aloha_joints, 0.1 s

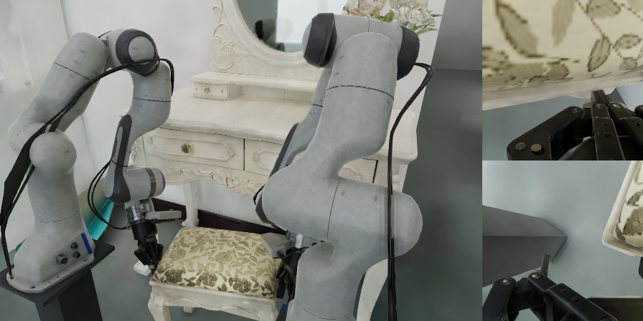R joints -2 29 20 -165 10 168 66, 156 -240 364, -45 7 -89, 78 53 -35, 88. L joints -21 36 -7 -156 -94 145 -30, 128 165 349, -40 -52 -75, -87 -4 49, 0. Camera -506 -416 1098, 83 38 -41, 41 -91 0
[-0.367, 0.636, -0.114, -2.720, -1.649, 2.523, -0.523, 0.00, -0.029, 0.512, 0.355, -2.885, 0.169, 2.931, 1.159, 1.00]

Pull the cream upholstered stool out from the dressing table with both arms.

[-0.363, 0.676, -0.171, -2.690, -1.596, 2.420, -0.621, 0.01, 0.018, 0.514, 0.381, -2.864, 0.118, 2.802, 1.132, 1.00]
